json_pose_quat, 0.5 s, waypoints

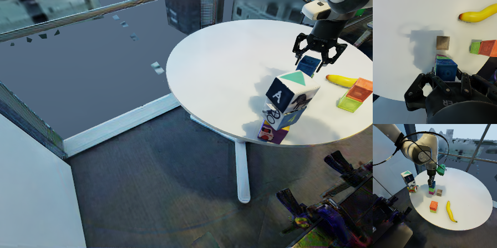R 551 -224 139, 0 0 -100, -95 -31 0, 67. Camera 275 413 539, 56 -27 -78, -50 -86 -6
{"arm": {"position": [0.551, -0.224, 0.139], "rotation": [0.002, 0.808, -0.589, 0.002], "gripper": 0.067}}

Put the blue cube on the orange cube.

{"arm": {"position": [0.549, -0.226, 0.150], "rotation": [0.002, 0.811, -0.585, -0.003], "gripper": 0.008}}
